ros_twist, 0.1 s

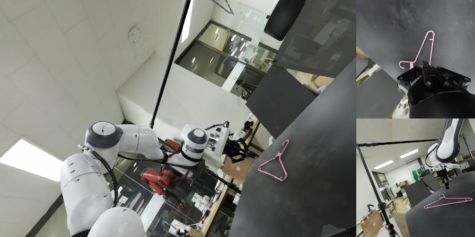R 642 135 129, 16 -10 -98, -72 67 -19, 4. Camera -57 -547 340, 69 70 19, 47 -24 -85

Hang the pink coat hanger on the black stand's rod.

twist: {linear: {x: -0.018, y: 0.029, z: -0.100}, angular: {x: 0.09, y: 0.17, z: 0.05}}
gripper: {position: 0.044}
